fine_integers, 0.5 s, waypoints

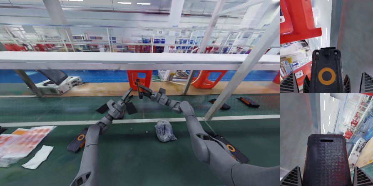R 635 11 282, 42 88 21, 47 -2 -88, 98. L 602 83 268, 71 -58 39, -48 1 88, 119. Base. Camera 49 24 639, 83 -1 -56, -1 -100 2
63535,1072,28246,-13970,12,-7515,9821,60222,8299,26781,11801,3498,10436,11939,0,0,0

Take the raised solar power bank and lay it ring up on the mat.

63535,926,28320,-13904,69,-7500,5738,65904,3344,29961,11658,3667,10399,11978,0,0,3
